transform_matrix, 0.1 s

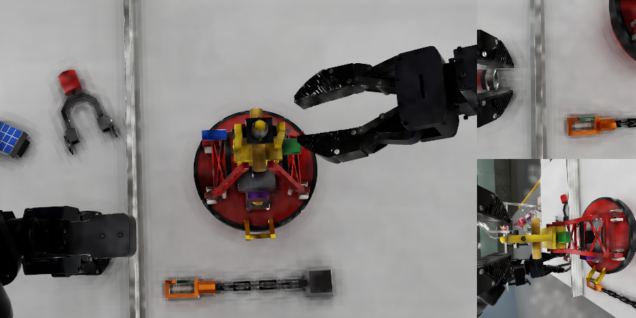R 448 -86 274, 2 88 -48, -100 4 3, 37. L 372 190 18, 9 -27 -96, -99 5 -10, 29. Camera 203 11 1071, 25 -2 -97, -8 -100 0
right matrix: -0.045 -0.999 0.017 0.448 -0.481 0.036 0.876 -0.086 -0.876 0.031 -0.482 0.274; gripper: 0.037
left matrix: -0.072 -0.994 0.087 0.372 -0.961 0.046 -0.271 0.190 0.266 -0.103 -0.959 0.018; gripper: 0.029

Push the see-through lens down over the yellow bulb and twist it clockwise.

right matrix: -0.044 -0.999 0.017 0.448 -0.481 0.036 0.876 -0.087 -0.876 0.031 -0.482 0.274
left matrix: -0.075 -0.993 0.087 0.370 -0.962 0.049 -0.270 0.189 0.264 -0.104 -0.959 0.017; gripper: 0.000
